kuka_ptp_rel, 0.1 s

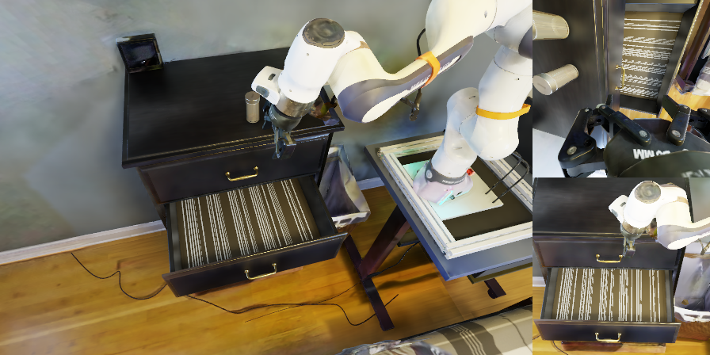R joints -10 3 13 -105 -17 117 4, 627 -34 81, 17 -24 -96, -5 97 -25, 88. Camera 785 508 658, -16 -59 -79, -97 24 2

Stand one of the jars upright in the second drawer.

PTP_REL {A1 -0.76, A2 0.32, A3 -0.66, A4 1.48, A5 1.69, A6 -1.31, A7 -2.16}
GRIP(88.1)
